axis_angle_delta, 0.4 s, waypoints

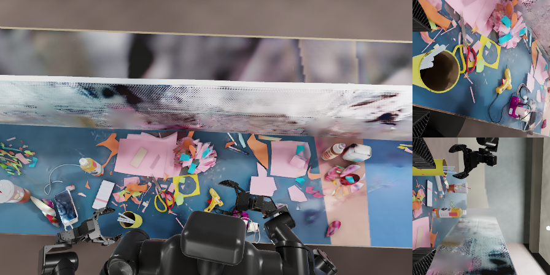R 247 -3 260, 12 99 9, 99 -12 -1, 105. L 98 408 185, 35 -68 -65, -89 -46 0, 104. Camera 73 27 1489, 34 2 -94, 9 -100 1

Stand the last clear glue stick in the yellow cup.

right position: 0.0 0.0 0.0; rotation: 0.73 0.61 -0.30 0.1; gripper: 10.5
left position: -2.2 4.4 6.5; rotation: 0.95 0.32 0.01 0.6; gripper: 10.5
